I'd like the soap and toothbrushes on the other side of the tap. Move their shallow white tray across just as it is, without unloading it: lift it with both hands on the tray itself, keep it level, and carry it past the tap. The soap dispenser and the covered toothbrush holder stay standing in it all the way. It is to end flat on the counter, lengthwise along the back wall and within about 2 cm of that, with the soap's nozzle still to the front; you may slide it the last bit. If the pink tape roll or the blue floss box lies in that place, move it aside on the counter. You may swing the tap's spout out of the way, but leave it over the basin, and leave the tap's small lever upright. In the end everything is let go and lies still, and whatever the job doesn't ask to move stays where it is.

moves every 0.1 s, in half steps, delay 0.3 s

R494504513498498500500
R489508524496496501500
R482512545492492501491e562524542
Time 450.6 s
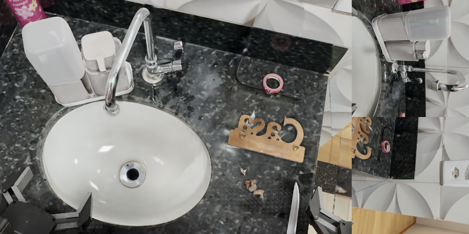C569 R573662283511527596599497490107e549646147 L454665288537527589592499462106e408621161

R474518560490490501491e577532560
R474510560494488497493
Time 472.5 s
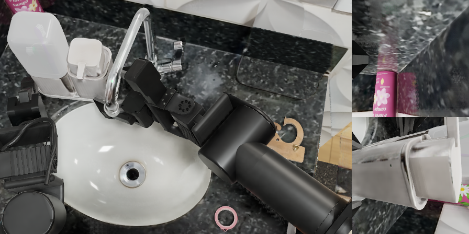C569 R464683337422538550553498585071e563637248 L425682339478538590500408539000e406656216

R452470476501490508490 L536500499500510498500
R452470476503490508490 L536500499500510498500
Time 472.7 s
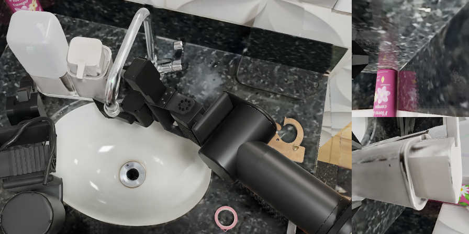C569 R465682337422538550553497585071e563637249 L425681339478538590500408539000e406656216

R452470476503490508490 L536500499500510498500
R452470476503490510490 L538500499500508498500
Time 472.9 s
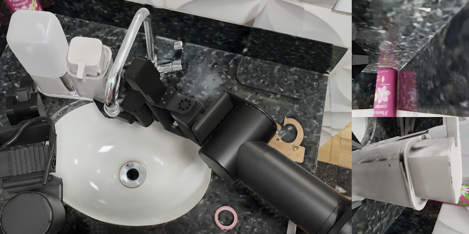C569 R465682337422538550553498585071e563637249 L425681339478538590500408539000e406656216

R452470476503490510490 L538500499500508498500
R454472474501490508490 L538504499499510496500
R454472474501490508490 L538504499499510496500
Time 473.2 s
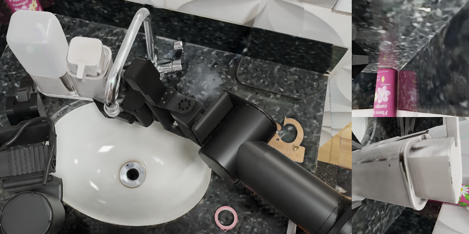C569 R464682337422537550553497585071e563637249 L425681339478537590501408539000e406656216

R454470476501490508490 L538502499497510496500
R454470476501490508490 L538502499497510496500
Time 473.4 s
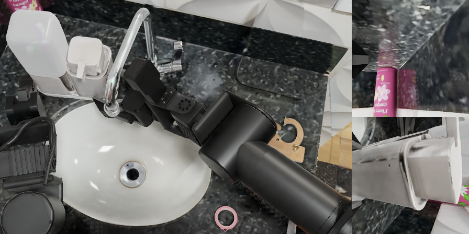C569 R465682337422538550553497585071e563637249 L425681339478537590501408539000e406656216

R452468476503490510490 L538500501499510496500
R452468476503490510490 L536500501499510496500
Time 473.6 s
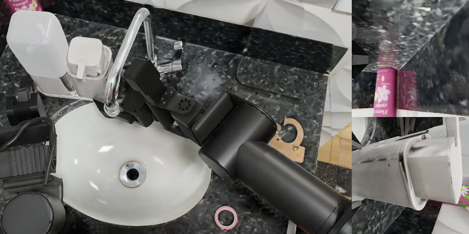C569 R465682337422538550553498585071e563637249 L425681339478538590500408539000e406656216

R454468476503490510490 L538500501499510496500
R454470476501490508490 L538500501500510498500
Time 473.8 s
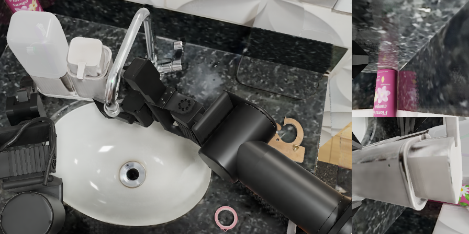C569 R465682337422538550553497585071e563637249 L425681339478538590500408539000e406656216

R454470476501490508490 L538500501500510498500
R454470476501490508490 L538500499500510498500
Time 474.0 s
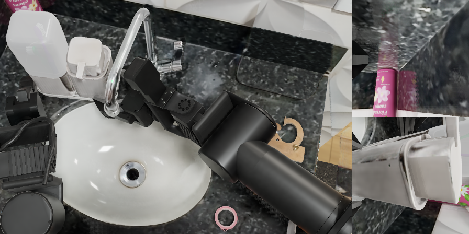C569 R464682337422538550553497585071e563637249 L425681339478538590500408539000e406656216

R454472476503490508490 L538502499499510496500
R454472476503490508490 L538502499499510496500
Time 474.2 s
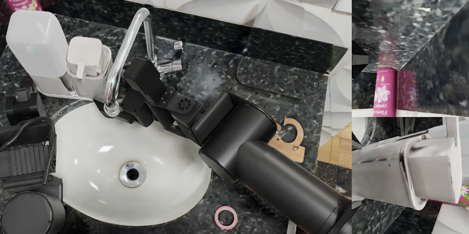C569 R464682337422538550553497585071e563637249 L425681339478538590500408539000e406656216

R454472476501490510490 L538502499500510498500
R454470476501490510490 L538500501500510498500
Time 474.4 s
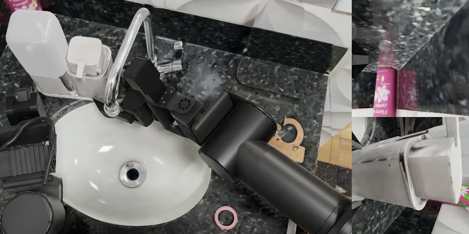C569 R464682337422538550553497585071e563637249 L425681339478538590500408539000e406656216

R454472476501490508490 L538502501499510496500
R454472476501490508490 L538502499497510496500
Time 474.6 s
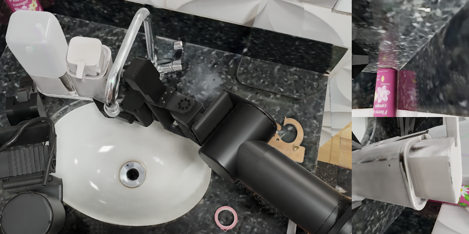C569 R464682337422538550553497585071e563637249 L425681339478538590500408539000e406656216

R454470476501490508490 L538502499498510498500
R452470476503490510490 L538500501500510498500
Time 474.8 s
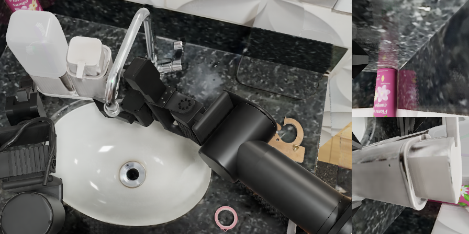C569 R465682337422538550553497585071e563637249 L425681339478538590500408539000e406656216

R454470476503490510490 L538500501499510496500
R454472476501490508490 L538502501499510496500
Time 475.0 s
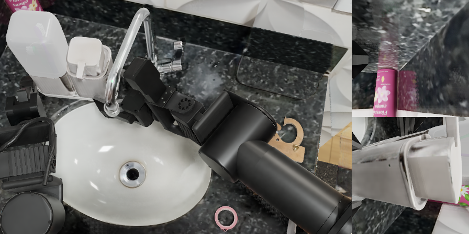C569 R465682337422538550553497585071e563637249 L425681339478538590500408539000e406656216

R454472476501490508490 L538502501499510496500
R454470476501490508490 L538500501500510498500
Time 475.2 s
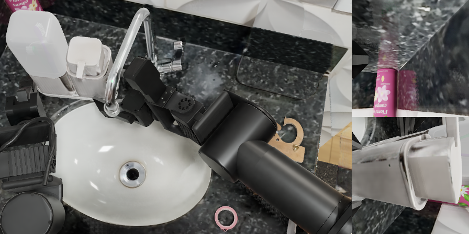C569 R464682337422538550553497585071e563637249 L425681339478538590500408539000e406656216

R452470476501490508490 L536500501500510498500
R452472474503490508490 L536502501500510498500
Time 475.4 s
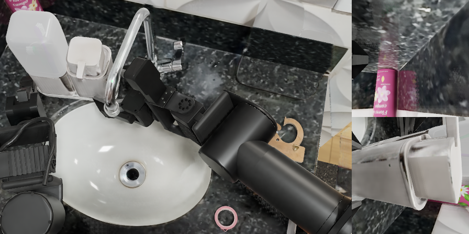C569 R465682337422538550553497585071e563637249 L425681339478538590500408539000e406656216

R454472474503490510490 L538502501500510498500
R452472474501490510490 L538502499499510496500
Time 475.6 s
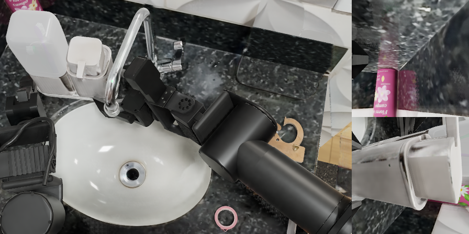C569 R465682337422538550553497585071e563637249 L425681339478538590500408539000e406656216

R454472474501490508490 L538502499499510496500
R454472474501490508490 L538502499497510496500
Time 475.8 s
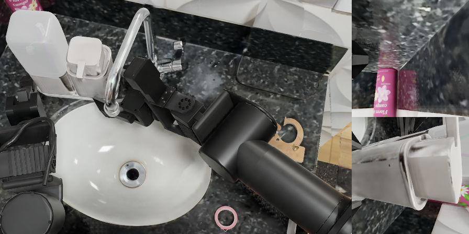C569 R464682337422538550553497585071e563637249 L425681339478538590501408539000e406656216

R452470476501490508490 L538500501500510498500
R452470476501490510490 L536498501500510498500
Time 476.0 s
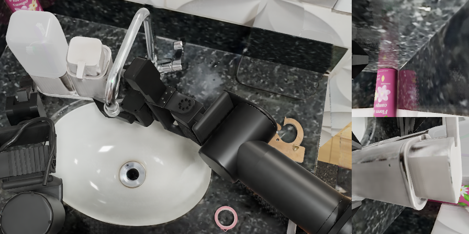C569 R465682337422538550553497585071e563637249 L425681339478538590500408539000e406656216

R454470476503490510490 L538500501500510498500
R454470476503490508490 L538500501499510496500
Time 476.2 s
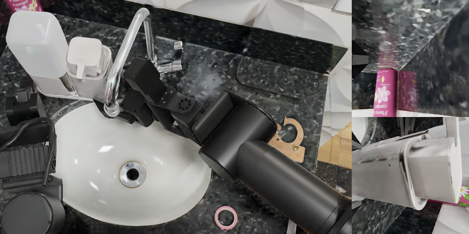C569 R465682337422538550553497585071e563637249 L425681339478538590500408539000e406656216

R454472476501490508490 L538502501499508496500
R454470476501490508490 L538500501499508496500
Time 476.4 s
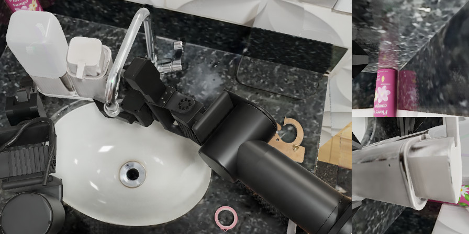C569 R464682337422538550553497585071e563637249 L425681339478538590501408539000e406656216

R452470476501490508490 L538500501499510496500
R452472474501490510490 L538500499500510498500
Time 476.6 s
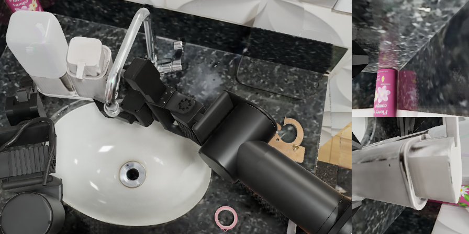C569 R465682337422538550553497585071e563637249 L425681339478538590500408539000e406656216

R452470474503490510490 L536500499500510498500
R452472474501490508490 L536502499499510496500
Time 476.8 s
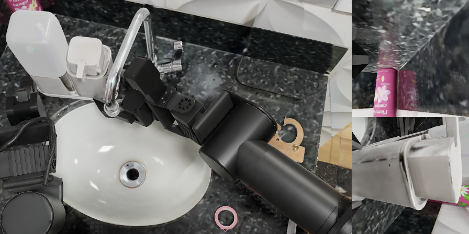C569 R465682337422538550553497585071e563637249 L425681339478538590500408539000e406656216

R454472476501490508490 L538502499499510496500
R452470476503490510490 L536500501500510498500
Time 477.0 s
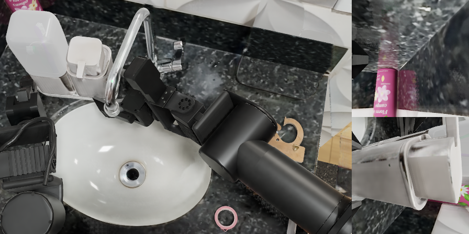C569 R465682337422538550553497585071e563637249 L425681339478538590500408539000e406656216

R452468476503490510490 L536498501500510498500
R452470476501490508490 L538500501500510498500
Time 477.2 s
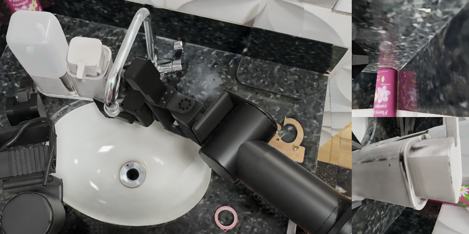C569 R465682337422538550553497585071e563637249 L425681339478538590500408539000e406656216

R454470476501490508490 L538500501500510498500
R454470476501490508490 L538500501497510496500
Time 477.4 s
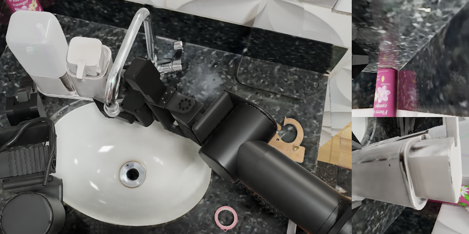C569 R465682337422538550553497585071e563637249 L425681339478538590500408539000e406656216

R454472474501490508490 L538502499497510496500
R452470476503490510490 L536500501500510498500
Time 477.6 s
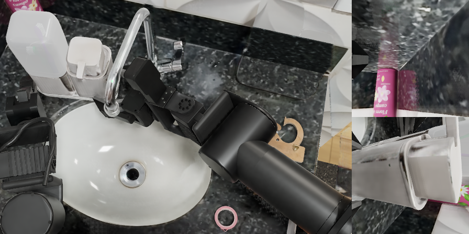C569 R465682337422538550553497585071e563637249 L425681339478537590500408538000e406656216

R452470476503490510490 L536498501500510498500
R454470476501490510490 L538500501499510496500
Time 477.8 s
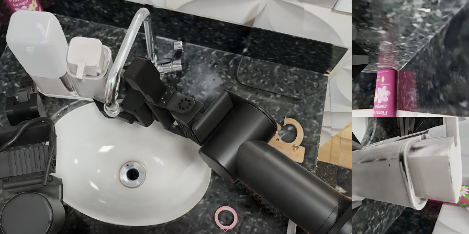C569 R465682337422538550553498585071e563637249 L425681339478538590500408539000e406656216

R454470476501490508490 L538500501499510496500
R454470476501490508490 L538500501500510498500
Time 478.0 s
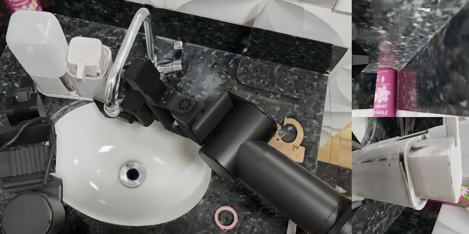C569 R465682337422538550553497585071e563637249 L425681339478538590500408539000e406656216

R452470476503490508490 L538500501500510498500
R454470476503490508490 L538500501499510496500
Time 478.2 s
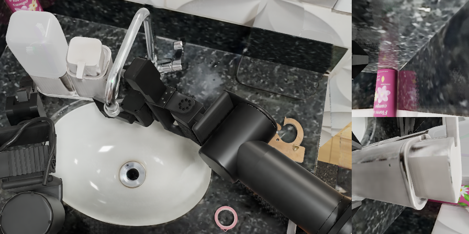C569 R465682337422538550553497585071e563637249 L425681339478538590500408539000e406656216

R454472476501490508490 L538500501499508496500
R459468465501492510490 L544504494499510496500
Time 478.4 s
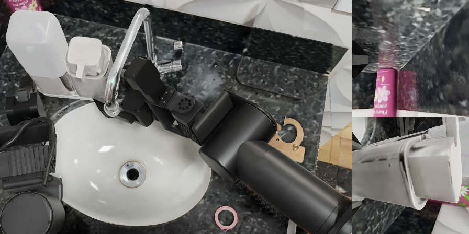C569 R465682337422538550553497585071e563637249 L425681339478538590500408539000e406656216

R463466455501492510490 L551508489499512496500
R482470446501490508490 L570510478499516496500
R498474444501492508490 L587508472499520496500
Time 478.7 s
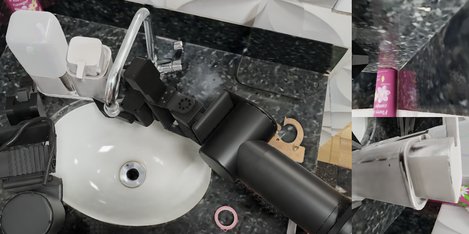C569 R465681337422538551554497584071e565637248 L425681339478538590500408539000e406656216

R512478444501494508490 L603506468497524496500
R520482443501494508490 L608508467497526496500
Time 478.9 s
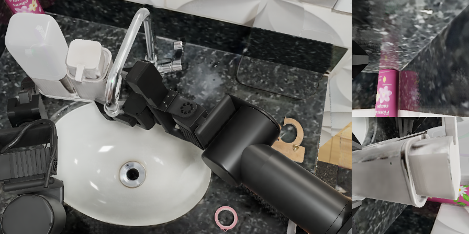C569 R467681334422537551554497584070e568637247 L428681338480537590501408538000e406656215

R500480456501492508490 L589508476497522496500
R500480458501492510490 L590506478497522496500
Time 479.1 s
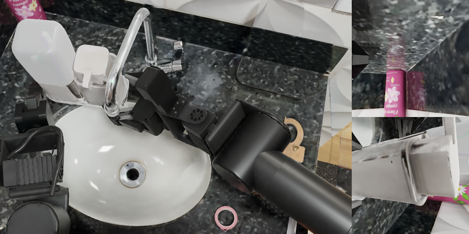C569 R473681331423537552555497584070e574637244 L433682335483537591503408538000e406656213

R516476455501494510490 L604502476499526496500
R505478461501494508490 L592504479499524494500
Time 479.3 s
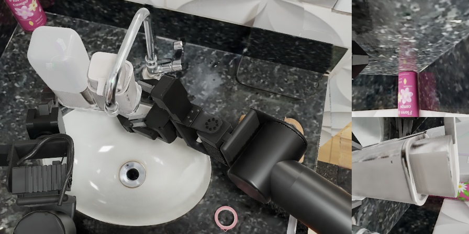C569 R477681329424538552555497583070e578637242 L438682333487538592505408539000e407656212

R503476463501494508490 L590502479499524496500
R515474462501494510490 L604500478499528496500
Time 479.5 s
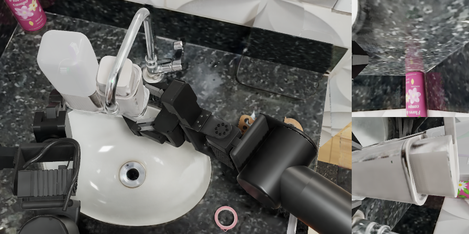C569 R484682326424538553556497583070e583637238 L445683331492538592507408539000e407656212

R504476467501494510490e520508471 L592500479497524496500
R504472469503494510490e518506471 L592498479499524496500
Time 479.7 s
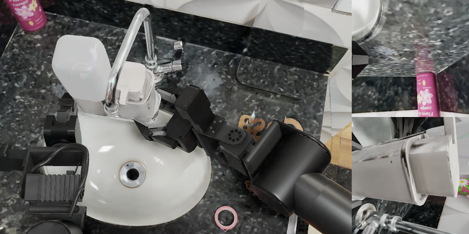C569 R488682325425538554557497582069e587636235 L449683330496538593509408538000e407656211

R518472467503496510490 L606498477499528496500
R506474471501494508490 L592500479499524496500
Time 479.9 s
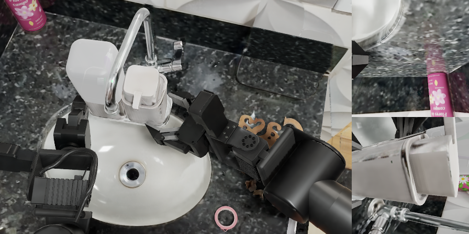C569 R493682323425538554558497582069e590636232 L454684329501538592511408538000e408656212

R506474473501494508490 L592500477497524496500
R520472471503496510490 L605500473497528496500
